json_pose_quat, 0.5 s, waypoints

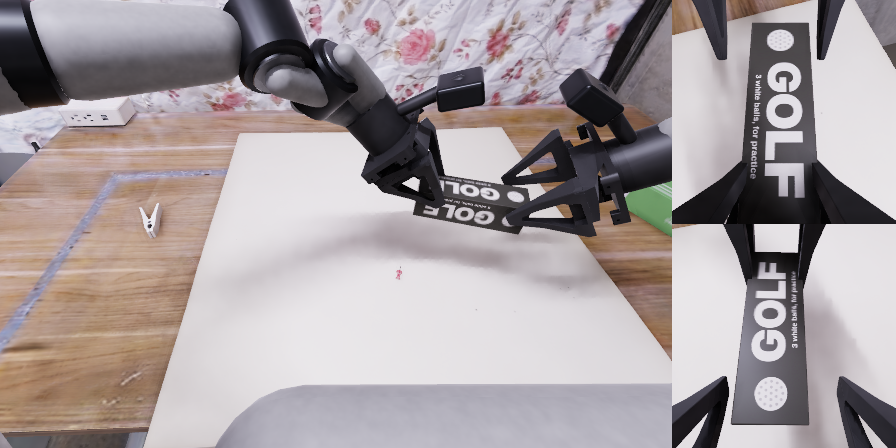R 360 -153 164, 21 76 -61, 97 -26 1, 69. L 378 -64 160, -19 -69 -70, -96 27 1, 34. Base. Camera 65 59 425, 69 0 -72, 0 -100 0
{"right": {"position": [0.360, -0.153, 0.164], "rotation": [0.266, -0.712, -0.546, -0.353], "gripper": 0.069}, "left": {"position": [0.378, -0.064, 0.160], "rotation": [0.311, 0.559, -0.732, 0.234], "gripper": 0.034}, "base": [0.000, 0.000, 0.000]}

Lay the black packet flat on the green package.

{"right": {"position": [0.361, -0.141, 0.158], "rotation": [0.269, -0.710, -0.545, -0.354], "gripper": 0.047}, "left": {"rotation": [0.311, 0.558, -0.733, 0.233], "gripper": 0.023}, "base": [0.000, 0.000, 0.002]}
